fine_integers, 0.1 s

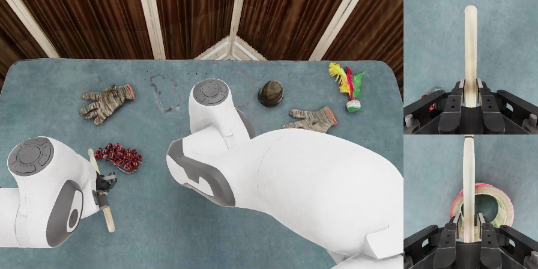R 499 -18 63, 0 0 -100, -41 91 0, 25. L 344 258 103, 3 0 -100, -45 89 -1, 16. Camera 218 -18 852, 38 2 -92, 8 -100 1
49927,-1775,6331,6610,-30705,72,2463,34387,25776,10281,-7145,30332,-80,1564

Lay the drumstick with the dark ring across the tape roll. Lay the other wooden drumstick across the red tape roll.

49823,-1988,7202,6594,-30663,102,2473,36445,21316,11316,-7360,30542,-22,0
